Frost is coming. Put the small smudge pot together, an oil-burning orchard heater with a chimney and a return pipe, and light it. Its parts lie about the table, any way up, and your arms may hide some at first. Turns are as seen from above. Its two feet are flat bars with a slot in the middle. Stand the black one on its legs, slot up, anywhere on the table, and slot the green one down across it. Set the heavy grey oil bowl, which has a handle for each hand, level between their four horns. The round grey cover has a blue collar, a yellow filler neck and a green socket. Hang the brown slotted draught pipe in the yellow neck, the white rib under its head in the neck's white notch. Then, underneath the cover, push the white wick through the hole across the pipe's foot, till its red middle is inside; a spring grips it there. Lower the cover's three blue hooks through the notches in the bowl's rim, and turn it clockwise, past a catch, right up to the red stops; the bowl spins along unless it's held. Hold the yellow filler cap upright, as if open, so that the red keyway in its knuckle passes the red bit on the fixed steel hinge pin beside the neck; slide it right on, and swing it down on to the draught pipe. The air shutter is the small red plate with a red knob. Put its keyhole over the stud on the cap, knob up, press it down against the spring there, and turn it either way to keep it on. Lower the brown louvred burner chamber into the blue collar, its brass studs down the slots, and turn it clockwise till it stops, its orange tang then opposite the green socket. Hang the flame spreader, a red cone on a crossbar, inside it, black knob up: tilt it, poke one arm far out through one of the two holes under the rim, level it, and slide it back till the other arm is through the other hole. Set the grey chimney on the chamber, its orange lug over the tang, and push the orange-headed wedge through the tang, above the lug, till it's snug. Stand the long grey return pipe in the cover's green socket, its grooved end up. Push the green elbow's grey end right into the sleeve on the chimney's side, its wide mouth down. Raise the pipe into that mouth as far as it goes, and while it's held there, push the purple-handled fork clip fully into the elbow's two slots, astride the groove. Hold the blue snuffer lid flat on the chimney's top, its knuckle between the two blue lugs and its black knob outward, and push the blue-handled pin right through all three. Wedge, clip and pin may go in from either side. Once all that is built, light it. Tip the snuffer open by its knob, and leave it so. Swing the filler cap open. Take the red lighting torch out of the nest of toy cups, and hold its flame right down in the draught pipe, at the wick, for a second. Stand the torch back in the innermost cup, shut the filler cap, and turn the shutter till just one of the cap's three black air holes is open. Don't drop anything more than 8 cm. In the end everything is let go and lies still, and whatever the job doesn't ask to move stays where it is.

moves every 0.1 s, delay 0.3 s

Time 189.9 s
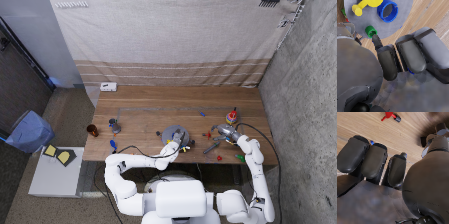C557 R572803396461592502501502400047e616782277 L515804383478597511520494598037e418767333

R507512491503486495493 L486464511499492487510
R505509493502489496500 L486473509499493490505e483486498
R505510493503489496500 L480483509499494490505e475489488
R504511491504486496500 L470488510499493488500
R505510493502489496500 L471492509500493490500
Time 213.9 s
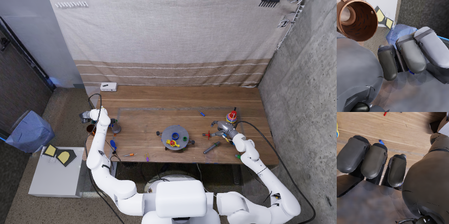C557 R569798402455589507475495403057e633755279 L347814423479587455409499542088e402752330

R499495502
R499496502
R499496502
R500496502
R500497502
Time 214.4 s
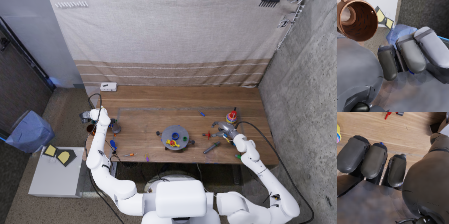C557 R570798401455589507474494404057e632756278 L347814423479587455409500542088e402752330

R500498502
hold
hold
hold
L497509494
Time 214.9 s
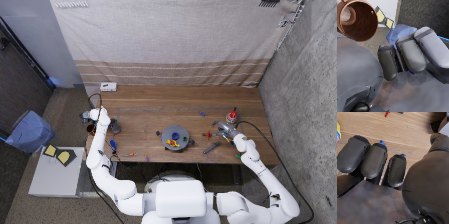C557 R570797402455589508474495404057e632756278 L347815423479587455409500542088e401752330

L495517489
L495520485
L496518487500499500500
L497515491
L497513492
L499508495499500500460
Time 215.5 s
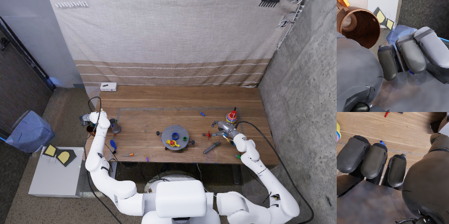C557 R570797402455589508474495404057e632756278 L346819420479587455409499542088e400754327

L499503498499499500460
L500501499500500500460
L500501499500500500460
L500501499500500500460
L500493499
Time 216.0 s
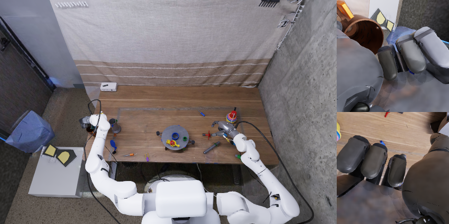C557 R570797402455589508474495404057e632756278 L345823418479587455409499541069e400756326

L500485499
L499478501
L498474503
L498474503
L499475502
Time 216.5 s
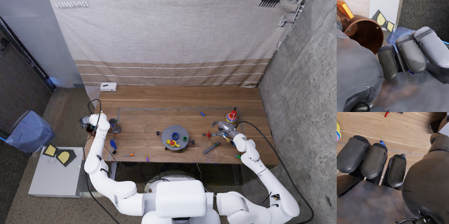C557 R570797402455589508474495404057e632756278 L346821417480587454409500541069e399755325

L499484502
L499492503
L499497502
L499497501
L499497501
